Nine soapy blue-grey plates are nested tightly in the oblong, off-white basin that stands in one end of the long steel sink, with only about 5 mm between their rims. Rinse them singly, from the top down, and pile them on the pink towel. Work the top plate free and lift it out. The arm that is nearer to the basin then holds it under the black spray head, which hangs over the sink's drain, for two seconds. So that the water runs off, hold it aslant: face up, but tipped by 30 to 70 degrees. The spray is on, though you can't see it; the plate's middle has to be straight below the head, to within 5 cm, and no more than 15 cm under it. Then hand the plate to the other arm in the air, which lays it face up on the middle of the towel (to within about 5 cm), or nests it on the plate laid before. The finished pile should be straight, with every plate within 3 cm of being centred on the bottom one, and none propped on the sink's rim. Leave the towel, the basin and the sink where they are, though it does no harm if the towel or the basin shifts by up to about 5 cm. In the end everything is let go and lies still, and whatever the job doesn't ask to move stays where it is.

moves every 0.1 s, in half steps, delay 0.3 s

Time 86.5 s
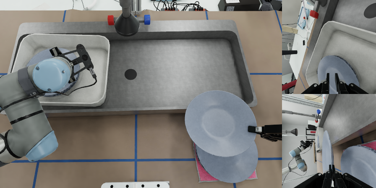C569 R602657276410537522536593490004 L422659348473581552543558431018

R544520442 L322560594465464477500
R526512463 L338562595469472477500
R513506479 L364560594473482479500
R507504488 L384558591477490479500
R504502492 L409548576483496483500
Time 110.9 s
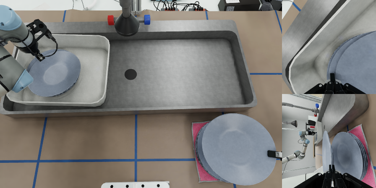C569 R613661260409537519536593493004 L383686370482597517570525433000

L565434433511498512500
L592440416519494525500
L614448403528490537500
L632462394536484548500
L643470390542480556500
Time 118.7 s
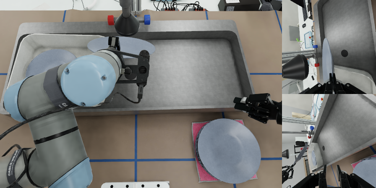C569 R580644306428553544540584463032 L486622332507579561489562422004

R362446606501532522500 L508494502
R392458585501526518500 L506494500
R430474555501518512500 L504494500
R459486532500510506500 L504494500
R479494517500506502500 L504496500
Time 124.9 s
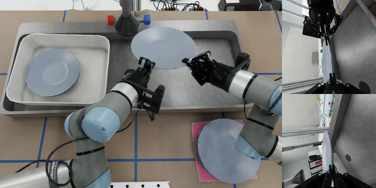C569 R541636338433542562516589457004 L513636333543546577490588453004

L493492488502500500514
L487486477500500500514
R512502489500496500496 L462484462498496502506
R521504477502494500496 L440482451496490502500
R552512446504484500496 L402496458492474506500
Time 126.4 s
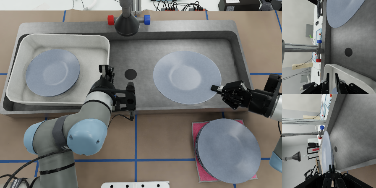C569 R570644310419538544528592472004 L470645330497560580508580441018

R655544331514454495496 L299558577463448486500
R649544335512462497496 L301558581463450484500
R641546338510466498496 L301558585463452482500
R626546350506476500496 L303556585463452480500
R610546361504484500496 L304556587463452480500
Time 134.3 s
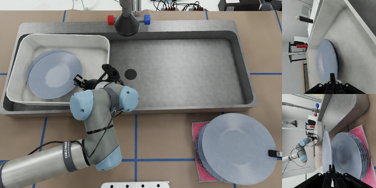C569 R614660261409538518537593493004 L434674331427554542547584473012

R498572496 L471532515
R498564496 L467530517
R498548496 L469522517
R498534496 L471516517
R498522496 L479510513
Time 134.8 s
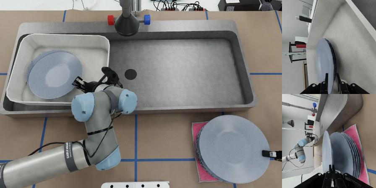C569 R614671261409538518537593493004 L432680332426553542546585474024

R498512496 L484506509
R498508496 L490504506
R498504496 L494502504
R498502496 L496500504
R498502496
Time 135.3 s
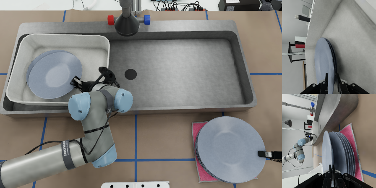C569 R614675261409538518537593493004 L429682334426553542546585474024

R498502496
R498502496
R498502496
R498500496
R498500498
R498500498498500498528 L500500498500500500476
R498502498498500496528 L500500498500500500476
R498504498495500484528 L500500498500500500476
R500508500495500474528
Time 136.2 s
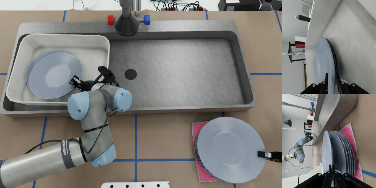C569 R614675261409537518537593493004 L428682335426553542546585474024

R502512500490500454521 L500500500500500500488
R504514504487502440507 L502500498500500500493
R506516502485502429500 L502486498504500506493
R508516502485502423500 L502474498507500514493
R516514499485502429500 L510440496513508521493
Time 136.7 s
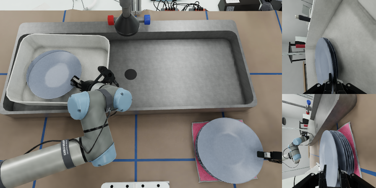C569 R613676260415549516548587490032 L428682335426553542546585474007

R524510499487500434500 L518410493517514527494
R540502494490500450500 L542380488513532521495
R554496492492500464500 L561356483509546516500
R568470495497502482500 L591348476500562504500
R576450501500502498500 L611350469494572496500
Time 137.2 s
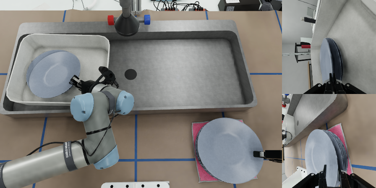C569 R614679260438578512576563485032 L429674334423543547536590477004

R563416529503506514500 L627354466488578491497
R548390554505508526500 L639356466483580487497
R504382590507516534500 L641366474475580485497
R463382616508522538500 L643374482471580485497
R410394634508530536500 L642384496463578488497
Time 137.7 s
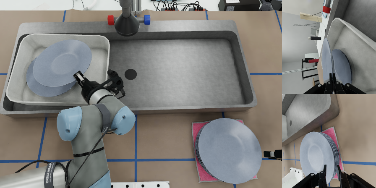C569 R623672261441580512578560483032 L444652331444545570527590464004

R374406644505534534500 L642394506460576490497
R346416647505538532500 L641400514456576490497
R330424649503542530500 L643402520456576490497
R322428650503544530500 L639406520456572490497
R318430648501544530500 L633410520458570492497
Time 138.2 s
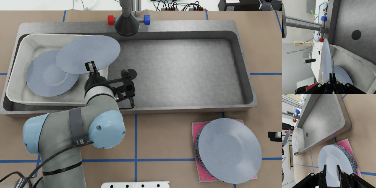C569 R612656279430567523563574476032 L465635329477561576513579440004

R316432646501544530500 L611426517466558493497
R314432644501544530500 L589440514474546495497
R314432644501544528500 L558460509482530497497
R314432644501542528500 L536474504490518496497
R324436638501540528500 L522484503494510498497
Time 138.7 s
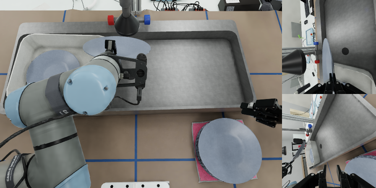C569 R585646302427555541544583465032 L484623332504577563492563423004

R331438629501538526500 L512490501498506498497
R362450606501532522500 L508494502
R392462585501526516500 L506496500
R428476555500518510500 L504496500
R457488532500510506500 L504496500
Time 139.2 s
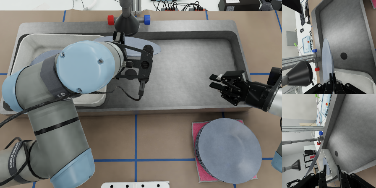C569 R559636323430545556523588459032 L488621333509580559486560421004

R479494517498506504500 L502496500
R490500506
R496502502
hold
hold
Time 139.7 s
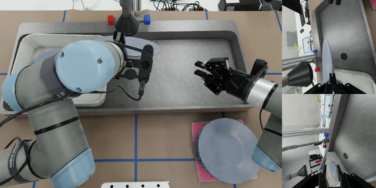C569 R550632330433541561516589458032 L488620333510580559486560421004

hold
hold
hold
hold
hold
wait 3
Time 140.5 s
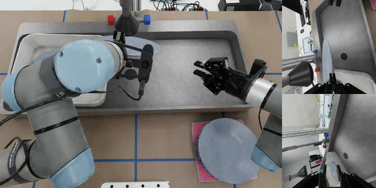C569 R550633330433541561515589457032 L488620333510580559486560421004

hold
R500500500500500500508 L506506500502502498497
R500500500500500500508 L512510501506502496497
R500500500500500500508 L530522501514508491497
R500500500500500500508 L542536500519512487497
L562550499529518483497
L578558501537522476497
L588566500541526474497
L594570498545528472497
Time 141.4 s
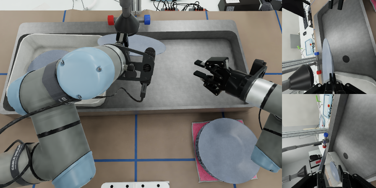C569 R550633330433541561515589457040 L493622333516575564486566426004

R498500504 L588568498543526472497
R494502506 L580564497539524474497
R483506517 L562552495531520481497
R473510527 L546542496523516485497
R462514540 L528530497516510491497
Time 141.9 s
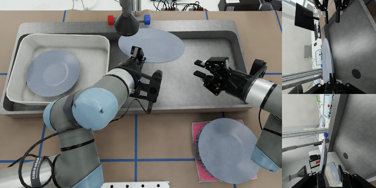C569 R550633330433541561515589457040 L507631334535556575488582444004

R454516550 L516520497510506496497
R458514550 L508514498
R464512544 L504508498
R477506531 L502506498
R487502523 L502504498
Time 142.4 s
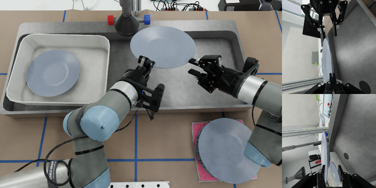C569 R544636334433542561516589457040 L512635333544546577490588453004

R495498514 L502504498
R498496510 L502504498
R500496508 L500504498
R502496506
R502496506
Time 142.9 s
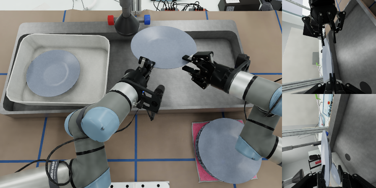C569 R541637337433542561516589457040 L513636333544546578490588454004

R502494506
R502494506
R502494506
R502494506
R502494506
R502494506
R502496504
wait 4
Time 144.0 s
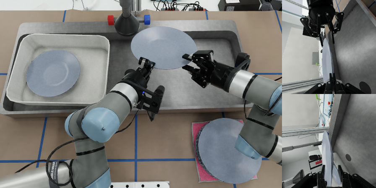C569 R541636338433541561515589457040 L513636333544546578490588454004

hold
R500502498500500500460
R500502498500500500460
R500502498500500500460
R500502498
R498502498500500500468
R498502498500500500483
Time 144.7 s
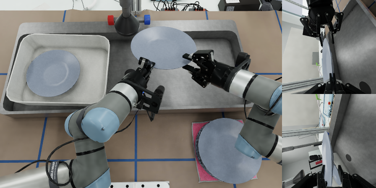C569 R541636338433541562515589457032 L513636333544546578490588454004

hold
hold
L500500498500500500514
L500498498500500500514
L493492486500500500514
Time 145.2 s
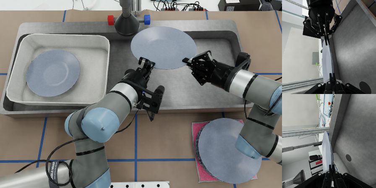C569 R542636338433541562515589457004 L513636333544546578490588454004

L487484475500500500514
R510502490502496498496 L460484462498494502506
R521504479502492498496 L438484451496488502500
R552512448506484498496 L398500460492472506500
R577516421508476498496 L367516470488458509500
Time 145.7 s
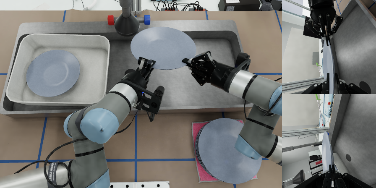C569 R541637338433541562515589457004 L512634331544545578490588454018

R607522389510468498496 L335536489485444513500
R628528366512462497496 L314552504483434515500
R642530352512458497496 L300562515481426517500
R651532343514456497496 L293568521481422519500
R655534339514456497496 L289568531477424515500
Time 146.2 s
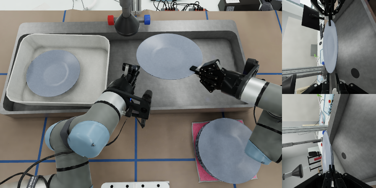C569 R552640328427540555521590462004 L494636327526552582496585447018

R659536337514454497496 L288566539477426513500
R659536337514454497496 L288564551472434505500
R661536337514454495496 L290562561468438497500
R661536337514456495496 L295560571466444489500
R659536337514456495496 L297558579463448486500
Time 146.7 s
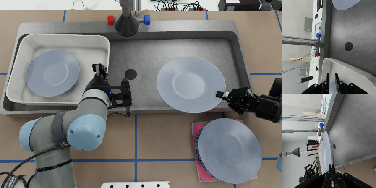C569 R574645304417538540530592474004 L463647332490562578512578439018

R651538339512462497496 L299558583463450482500
R645540344510468498496 L299558585463450482500
R628542354508478500496 L302558587463452480500
R614542365506486500496 L302558587463452480500
R589534394504492500496 L304558587463452480500
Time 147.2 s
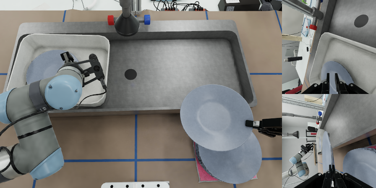C569 R597651280410538523536593488004 L433655343475576560534565432018

R568526417 L304558587463454480500
R546516448 L318562586465458479500
R529508469 L328566586467464479500
R515504483 L350576585471474479500
R510502492 L372582586475482479500
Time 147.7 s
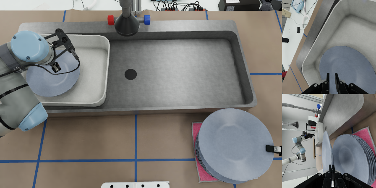C569 R611657262409537519537593492004 L404664357472588537557547432018

R506500496 L393582581479490481500
R504500498 L407582576481494483500
L427568563485498487500
L444554550487500489500
L463536534492500492500
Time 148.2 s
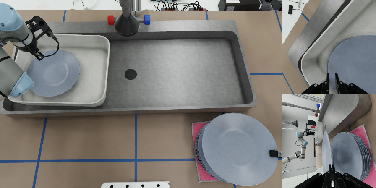C569 R613658260409537518537593493004 L384676369478595521569531434018

L477520519496500494500
L488510511
L492504506
L496502504
hold
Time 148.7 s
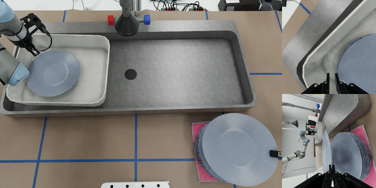C569 R613658260409537518537593493004 L377683375482597517570524433018

hold
hold
hold
L502506498500500500482
L506512494500500502482
L508520492500500502482
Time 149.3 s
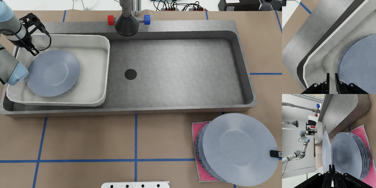C569 R613658260409537518537593493004 L377683375483597517570524433018

L510530492
L510530492500500500493
L508526494
L510520490
L513516487
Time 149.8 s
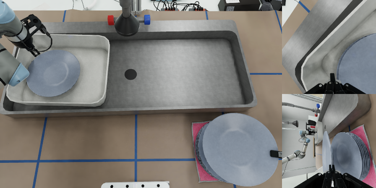C569 R613658260409538518537593493004 L377685375482597517570524433000

L519514481
L521514477
L525514473
L527514469
L523508471
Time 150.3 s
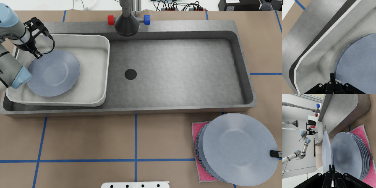C569 R613658260409538518537593493004 L379687374483597517570524433000

L519500475
L530478465502500504500
L542458454504500506500
L569446431511498514500
L592438414515496521500
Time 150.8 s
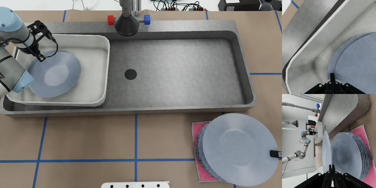C569 R613658260409538518537593493004 L383688371483597517570524433000

L622448397523488533500
L643460384532482543500
L659470375538478550500
L673476372542476554500
L679478370542474556500
